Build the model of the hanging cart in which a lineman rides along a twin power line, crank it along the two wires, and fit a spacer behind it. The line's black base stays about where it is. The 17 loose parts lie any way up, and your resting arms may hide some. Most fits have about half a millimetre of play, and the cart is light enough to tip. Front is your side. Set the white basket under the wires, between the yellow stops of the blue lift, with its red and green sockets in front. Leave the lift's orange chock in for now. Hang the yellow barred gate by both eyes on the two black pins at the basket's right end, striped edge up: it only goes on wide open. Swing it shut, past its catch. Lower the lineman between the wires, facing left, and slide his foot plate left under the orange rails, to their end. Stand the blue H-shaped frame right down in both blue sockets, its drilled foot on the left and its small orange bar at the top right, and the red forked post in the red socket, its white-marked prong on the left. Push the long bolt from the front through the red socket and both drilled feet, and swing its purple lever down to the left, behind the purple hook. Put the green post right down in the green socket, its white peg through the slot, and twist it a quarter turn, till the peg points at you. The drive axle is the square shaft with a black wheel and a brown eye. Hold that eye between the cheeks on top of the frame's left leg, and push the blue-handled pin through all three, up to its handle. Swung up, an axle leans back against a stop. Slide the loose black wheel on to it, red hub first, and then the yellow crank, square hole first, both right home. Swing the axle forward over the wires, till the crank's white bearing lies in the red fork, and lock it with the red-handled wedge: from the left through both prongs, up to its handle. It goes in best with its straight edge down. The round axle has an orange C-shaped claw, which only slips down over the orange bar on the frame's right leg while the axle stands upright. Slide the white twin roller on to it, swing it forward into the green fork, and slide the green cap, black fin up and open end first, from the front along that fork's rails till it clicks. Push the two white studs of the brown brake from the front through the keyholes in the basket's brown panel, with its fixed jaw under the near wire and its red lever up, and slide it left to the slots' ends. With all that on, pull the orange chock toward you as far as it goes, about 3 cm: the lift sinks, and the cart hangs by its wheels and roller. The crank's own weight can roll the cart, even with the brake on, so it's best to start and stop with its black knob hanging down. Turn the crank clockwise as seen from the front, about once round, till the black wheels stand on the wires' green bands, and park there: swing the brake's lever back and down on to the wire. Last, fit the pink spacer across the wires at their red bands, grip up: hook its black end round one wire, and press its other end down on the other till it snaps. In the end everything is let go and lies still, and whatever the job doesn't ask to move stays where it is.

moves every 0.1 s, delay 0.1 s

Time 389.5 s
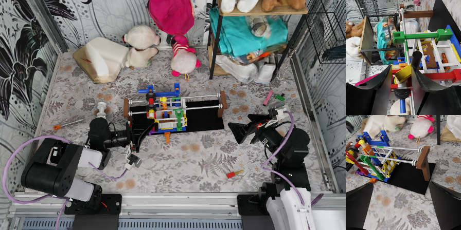C561 R553692351450512586584532544088 L478706353598509518491600501030

R524551497451541504490 L486503483492501500500
R520545488453540504495 L486505484487499499500
R515540476454538505492 L486504487480496497500
R512537469455537506495 L485504490472493495500
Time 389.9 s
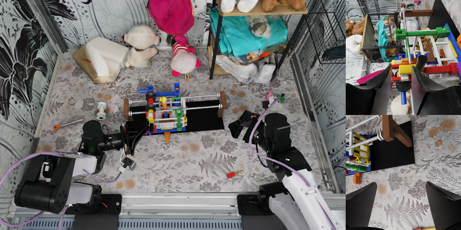C561 R556707350478555581590544495077 L474705350598509520492600498030

R510535460455537507493 L480503494461487492500
R508535453455537507500 L476501497453483489500
R506531450458535506500 L471498498447478484511
R505528450461533505500 L468499499441475479511
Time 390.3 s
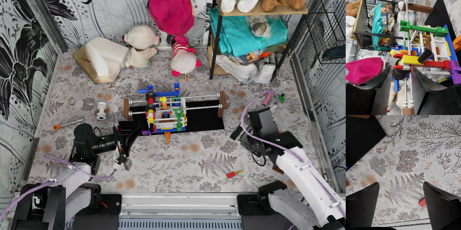C561 R558719340496586551578535448070 L468700349595507529501597474032

R504524456467528504500 L467497497439474474520
R500520461472524505500 L467492495440474471513
R499516467477519505500 L470486493444474467522
R499516469479516504500 L473483490447474464514
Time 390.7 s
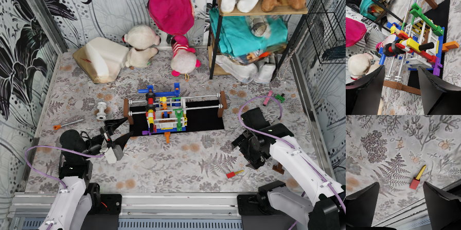C561 R559727329502598522561516422070 L458696348587505550531573439055

R501515471482512503500 L477483488451475461522
R502515471483510502500 L478484488454476459513
R503513474486507501500 L482482491464479462517
R503510478488506500500 L485481493472482467509
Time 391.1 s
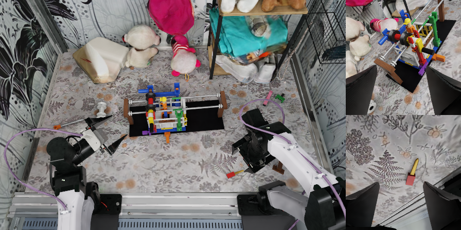C561 R558730325501600510551508414070 L451689345573501568564531430079

R502507481491504500500 L491485497482487477509
R502506483492503500500 L494487500489491485500
R502505484493502500500 L497490501494494492500
R502505485493502500500 L498490500498496495500
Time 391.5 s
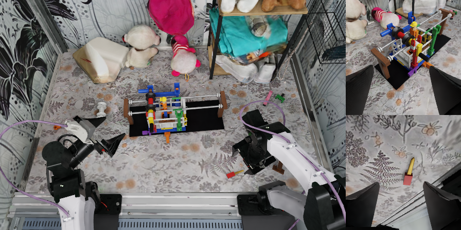C561 R558731324500600506549505413070 L448687345564500577576504436089

R502505485493502500500 L498490500500498498500
R502505485493502500500 L499489499
R502504486494501499500 L499489499
R501502490496501499500 L500489498
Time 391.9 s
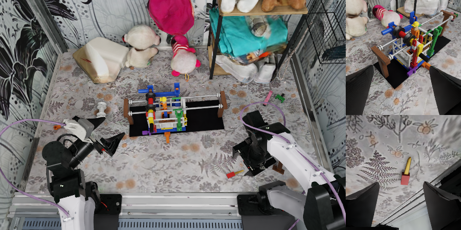C561 R559732322500600503548503412070 L448687345563500578578501437089

R501501495 L500490499
L500494499
hold
hold
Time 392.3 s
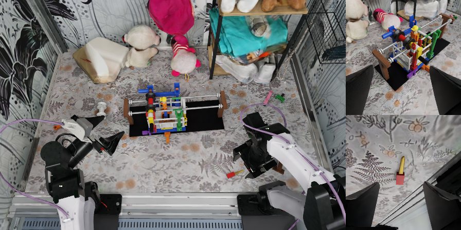C561 R559732320501600500547500412070 L448684345563499578578502437089

hold
hold
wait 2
R499499500500491501500 L492505501496497502500
R499499499500482502500 L483509503492493505500
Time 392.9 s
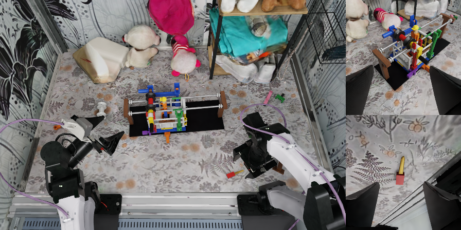C561 R559732320501600500547500412070 L447684345562499578578501438089

R498497500500468503500 L458510509483482509500
R497494502501457504500 L438512515474473511500
R495491506503448506500 L421513516466466511500
R492488512505443508500 L413517514461463510500
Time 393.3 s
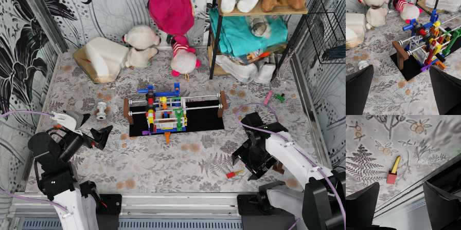C561 R560733317500600496567497426070 L434681349544513589590499455089

R490486517507440509494 L414518510460463509500
R490486518508438509494 L417515507461464509500
R490487517509437510493 L430510506467470509500
R490488516509438510500 L440504506473475509500
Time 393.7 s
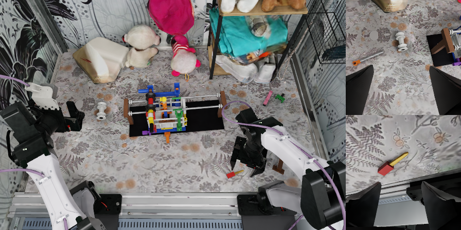C561 R559731317496600495596502470064 L409681356509548587600495492089

R489489516509438511495 L461503504482485506500
R488490515510438511500 L479499504490493503500
R487491515510438512494 L492501501495497502500
R487492514511438512500 L498502500497500501500
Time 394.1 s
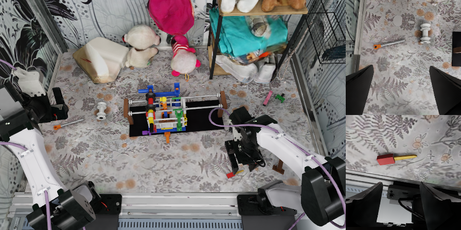C561 R558730317492599494596510526058 L396681359494563577600499509089

R485493514512438513500 L500503500
R484493513513438513500 L500502501
R483494512513438514500 L500501502
R483495510513438515500 L499501502
